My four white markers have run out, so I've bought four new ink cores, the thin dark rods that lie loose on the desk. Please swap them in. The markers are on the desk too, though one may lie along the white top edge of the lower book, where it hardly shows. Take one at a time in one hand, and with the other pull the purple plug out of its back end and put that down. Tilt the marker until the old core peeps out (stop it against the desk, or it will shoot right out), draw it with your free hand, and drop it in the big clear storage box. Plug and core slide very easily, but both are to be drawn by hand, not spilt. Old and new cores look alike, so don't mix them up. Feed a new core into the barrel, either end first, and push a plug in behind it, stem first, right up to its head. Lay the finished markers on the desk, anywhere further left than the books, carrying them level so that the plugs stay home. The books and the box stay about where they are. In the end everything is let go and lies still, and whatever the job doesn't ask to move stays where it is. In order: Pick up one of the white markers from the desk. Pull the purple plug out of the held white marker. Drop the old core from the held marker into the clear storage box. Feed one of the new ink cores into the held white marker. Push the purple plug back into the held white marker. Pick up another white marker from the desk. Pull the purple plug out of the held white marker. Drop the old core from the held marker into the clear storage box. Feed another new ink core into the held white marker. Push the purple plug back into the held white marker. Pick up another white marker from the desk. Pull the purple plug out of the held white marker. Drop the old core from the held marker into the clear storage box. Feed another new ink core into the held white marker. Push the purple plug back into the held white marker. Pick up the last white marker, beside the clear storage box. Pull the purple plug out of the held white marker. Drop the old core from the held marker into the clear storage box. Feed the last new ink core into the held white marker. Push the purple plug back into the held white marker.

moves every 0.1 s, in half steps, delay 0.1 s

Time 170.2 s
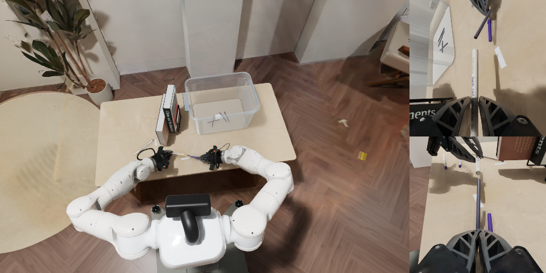C561 R485827395416552514517500599004e574742337 L447819402553559561489576436009e373747302

R488494505
R494494504
R498494504
R498494506
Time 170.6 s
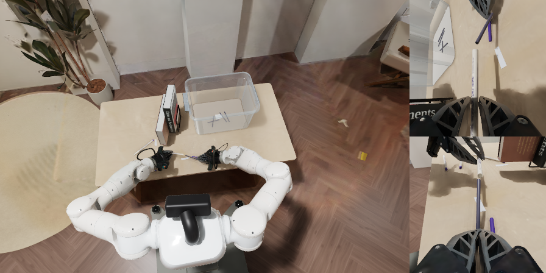C561 R483828395416552514517500599004e574743337 L447819402553559561489576436009e373747302

R498496506
R498496506
R498496504
R498496504
R500496502
R500498502
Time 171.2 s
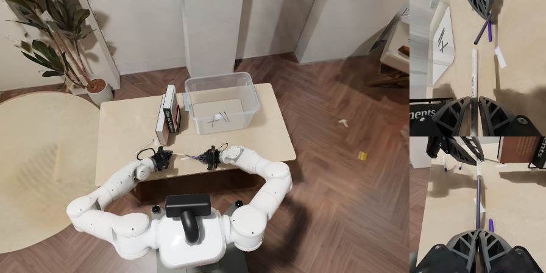C561 R483827395416552515517500599004e573743337 L447819402553559561489576436009e373747302

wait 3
R496502502502496504496
R492504504506492508496
R492506502502496504496
R494506500
